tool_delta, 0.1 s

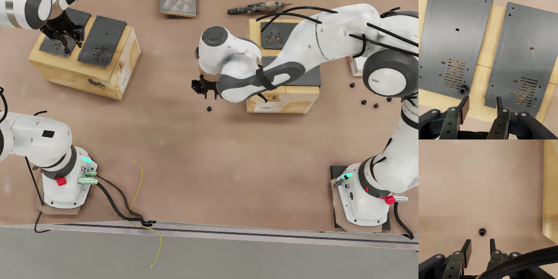R 17 1103 553, -1 100 0, 100 1 -3, 32. L -457 975 684, 1 100 1, 100 -1 -4, 45. Camera 1205, 1 94 33, 100 -1 0

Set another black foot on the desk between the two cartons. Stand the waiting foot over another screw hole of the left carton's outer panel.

R500527452499499500501 L490533488501499499499
